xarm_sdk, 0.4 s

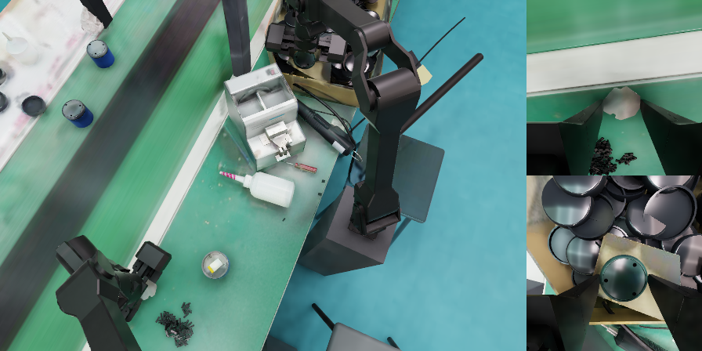R 294 -549 67, 4 -24 -97, -98 -21 1, 54. L 386 111 12, -3 0 -100, -10 -99 0, 40. Camera 151 1 783, 14 -29 -95, -91 -42 0
right.set_servo_cartesian([294.4, -549.0, 66.7, 179.5, -14.0, -77.6])
right.set_gripper_position(537)
left.set_servo_cartesian([385.5, 111.3, 12.2, 180.0, 1.6, -5.8])
left.set_gripper_position(399)

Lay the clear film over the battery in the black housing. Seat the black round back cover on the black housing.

right.set_servo_cartesian([289.9, -547.3, 90.9, 179.4, -13.8, -76.8])
right.set_gripper_position(489)
left.set_servo_cartesian([384.5, 111.5, 35.0, 180.1, 2.3, -9.7])
left.set_gripper_position(364)
